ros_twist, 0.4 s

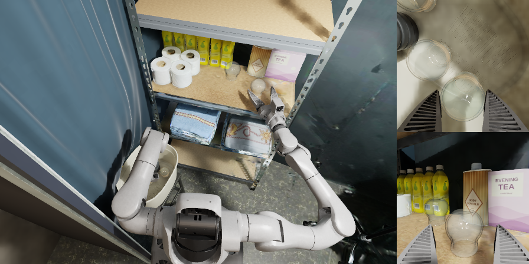R 677 -269 680, 97 24 -4, 24 -97 0, 112. L 347 396 82, 4 30 -95, -93 -33 -14, 86. Camera -182 -8 1538, 56 3 -83, 6 -100 1

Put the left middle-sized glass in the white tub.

right_twist: {linear: {x: 0.026, y: 0.008, z: -0.004}, angular: {x: 0.01, y: 0.00, z: 0.00}}
right_gripper: {position: 0.113}
left_twist: {linear: {x: 0.002, y: 0.007, z: -0.018}, angular: {x: 0.00, y: 0.00, z: 0.00}}
left_gripper: {position: 0.080}
